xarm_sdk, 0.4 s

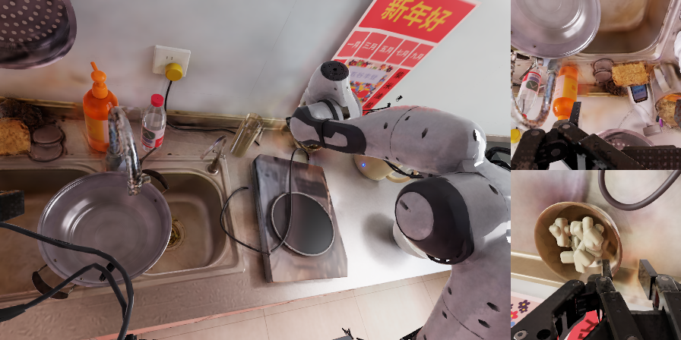R 717 -371 109, 18 -29 -94, 0 96 -29, 32. L 352 373 401, 50 1 -86, -3 100 0, 88. Camera 158 195 828, 45 -40 -80, -20 -92 35
right.set_servo_cartesian([716.7, -371.0, 108.7, -162.8, 10.0, -176.9])
right.set_gripper_position(305)
left.set_servo_cartesian([352.3, 372.9, 401.1, -179.8, 30.1, -178.4])
left.set_gripper_position(850)

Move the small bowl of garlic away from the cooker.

right.set_servo_cartesian([718.5, -373.0, 94.5, -162.9, 9.4, -176.9])
right.set_gripper_position(253)
